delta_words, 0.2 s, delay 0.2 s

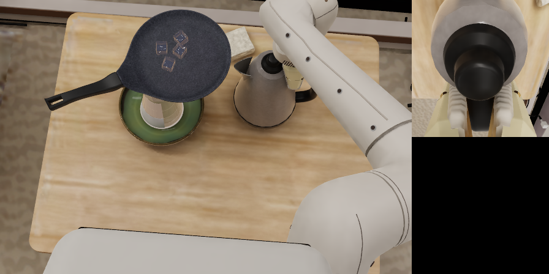R 190 1130 486, 11 99 -1, 8 1 100, 43. Camera 1333, 0 96 29, 100 0 0

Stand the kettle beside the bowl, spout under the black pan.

R left 9 down 3 away 1 ccw 2 close 43
